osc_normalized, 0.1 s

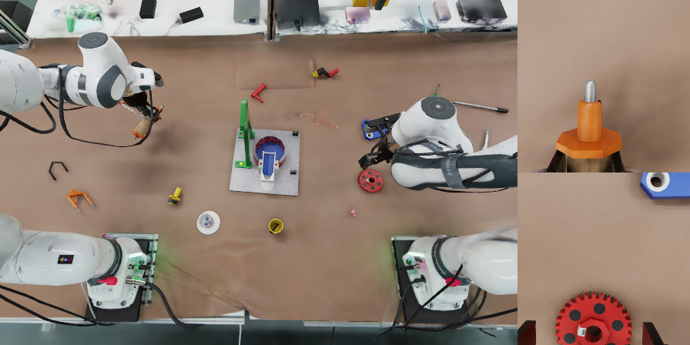R 309 -360 83, 0 0 -100, 27 -96 0, 84. L 501 451 105, 0 1 -100, -54 -84 -1, 36. Camera -10 28 930, 33 2 -94, 0 -100 -3

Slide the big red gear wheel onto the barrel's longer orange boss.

[0.002, 0.001, -0.045, 0.000, 0.000, 0.000, -1.00, 0.000, 0.000, 0.000, 0.000, 0.000, 0.000, 1.00]
